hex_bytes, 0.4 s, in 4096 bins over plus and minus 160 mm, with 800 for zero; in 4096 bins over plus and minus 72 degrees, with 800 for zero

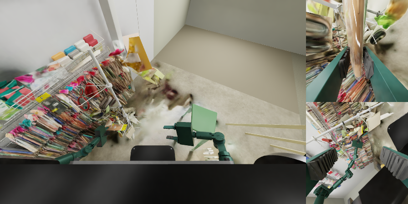R 96 708 185, -88 44 20, 27 79 -56, 80. L -431 981 286, 2 73 68, 1 68 -73, 23. Base. Camera 1589, 0 86 51, 100 0 0

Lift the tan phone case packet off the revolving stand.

800800800800800800000800825853800803807FFF800800800
